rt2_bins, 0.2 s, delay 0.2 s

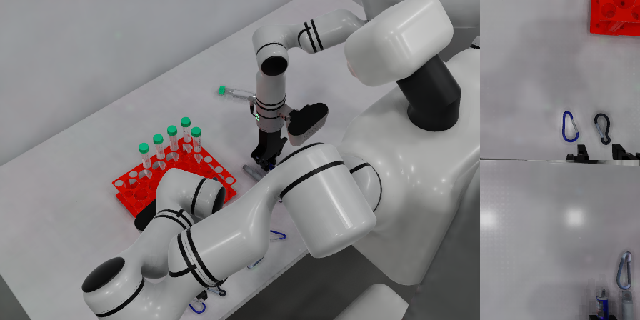R 327 -51 25, -2 1 -100, 0 100 1, 13. L 185 251 63, 2 -5 -100, 1 -100 5, 33. Camera -217 565 1118, 43 -42 -80, -70 -72 0

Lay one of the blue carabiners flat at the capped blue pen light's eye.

0 128 128 125 128 128 128 255 127 130 127 129 128 136 115
